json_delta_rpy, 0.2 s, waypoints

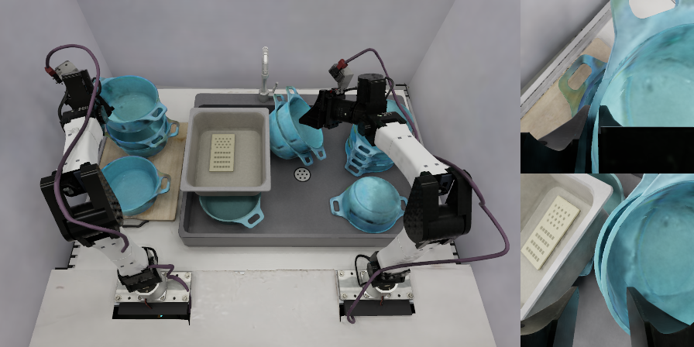R 411 -123 237, 54 74 -40, 58 -67 -46, 38. L 453 481 221, 71 44 -55, 62 -76 19, 8. Camera -190 30 975, 50 -2 -87, -1 -100 2

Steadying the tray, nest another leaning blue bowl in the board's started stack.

{"right": {"position": {"x": 0.0, "y": 0.0, "z": 0.1}, "grip": 0.43}, "left": {"position": {"x": -3.1, "y": -1.1, "z": -4.4}, "rotation": {"roll": 0.1, "pitch": 0.8, "yaw": 0.3}, "grip": 0.00}}
